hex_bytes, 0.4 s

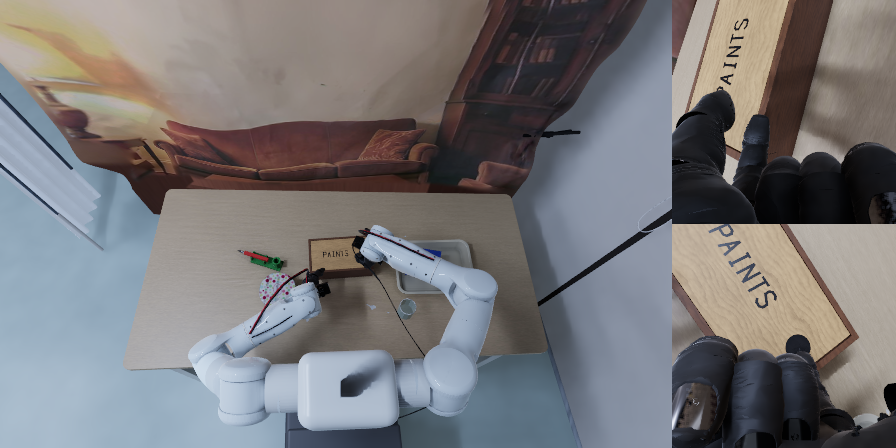R 84 1259 638, -23 39 89, -8 -92 39, 79, tips -24 -101 197, -17 -200 203, -6 -135 119, 4 -134 105, 26 -135 103. L -56 1299 541, 35 12 93, -27 96 -2, 24, tips 17 136 190, 19 170 187, -2 143 106, 14 142 90, 39 133 86. Camera 1410, 0 87 50, 100 0 0

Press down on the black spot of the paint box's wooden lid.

8618338397D67F47DA1878008008008008008008008008008008008008008008008067FC801800800800C48800800800800800800800800800800800800800800800
